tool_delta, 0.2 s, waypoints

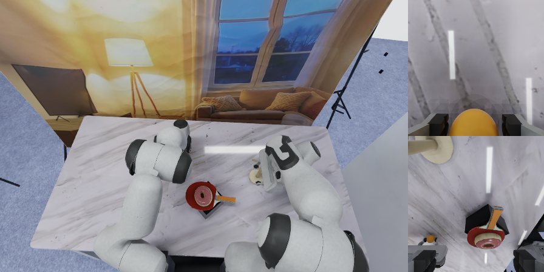R 265 962 455, -61 79 0, -1 0 -100, 71. L -94 1194 697, -1 100 0, 1 0 100, 48. Camera 1217, 2 82 57, 100 -2 0

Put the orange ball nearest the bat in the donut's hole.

R500500500500500500501 L500503501500499501496
